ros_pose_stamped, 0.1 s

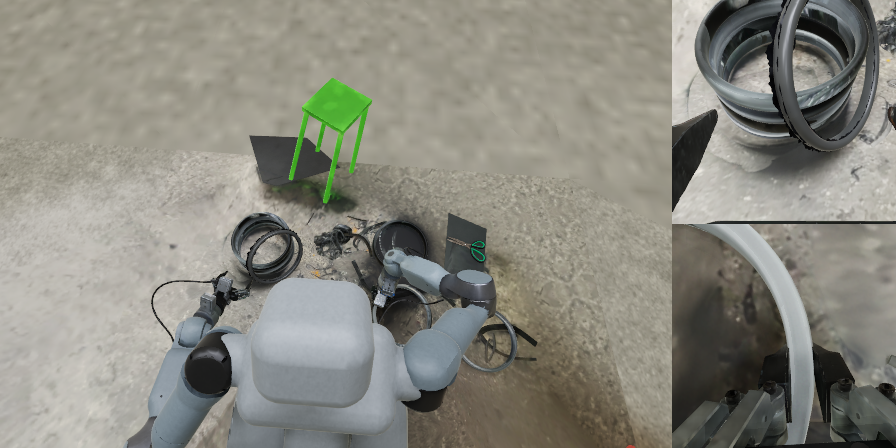R 269 -195 32, -38 15 -91, 26 96 5, 15. L 303 348 238, 79 -18 -59, -25 -97 -4, 101. Camera -12 -21 1483, 41 2 -91, 8 -100 2
right_pose: {position: {x: 0.2687, y: -0.1954, z: 0.0321}, orientation: {x: -0.125, y: -0.970, z: -0.050, w: 0.202}}
right_gripper: {position: 0.0148}
left_pose: {position: {x: 0.3028, y: 0.3479, z: 0.2379}, orientation: {x: 0.882, y: -0.119, z: 0.453, w: 0.041}}
left_gripper: {position: 0.1014}

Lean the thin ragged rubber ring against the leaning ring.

right_pose: {position: {x: 0.2715, y: -0.1914, z: 0.0776}, orientation: {x: -0.113, y: -0.968, z: -0.112, w: 0.192}}
right_gripper: {position: 0.0000}
